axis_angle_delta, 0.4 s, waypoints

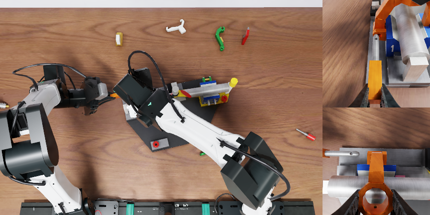R 339 76 116, 48 12 -87, 23 -97 0, 30. L 364 189 70, 24 -84 -49, -97 -24 -7, 12. Camera 41 24 908, 32 0 -95, 0 -100 0

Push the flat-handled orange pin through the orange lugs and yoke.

right position: 0.0 0.0 0.0; rotation: 0.18 -0.61 -0.77 0.1; gripper: 0.0
left position: 0.0 -0.7 -1.0; rotation: 0.02 0.94 -0.35 1.6; gripper: 0.0
